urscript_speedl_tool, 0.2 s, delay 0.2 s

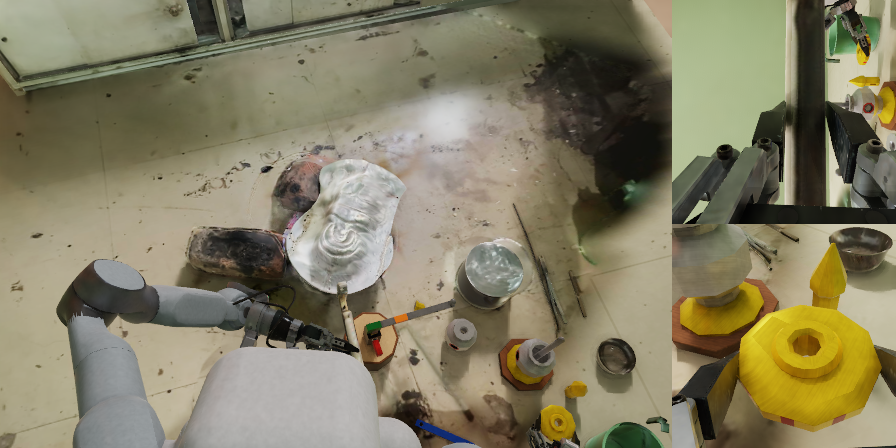R 555 1394 165, 39 50 77, 89 0 -45, 84. L 58 1196 291, 95 0 -32, 0 100 0, 26. Camera 1476, 1 89 45, 100 -2 0

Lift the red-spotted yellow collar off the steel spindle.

speedl(in_tool([-0.083, 0.001, 0.052, 0.00, 0.00, 0.00]), a=5) # right
rq_move(147) # right
speedl(in_tool([0.000, 0.000, 0.000, 0.00, 0.00, 0.00]), a=5) # left
rq_move(255) # left
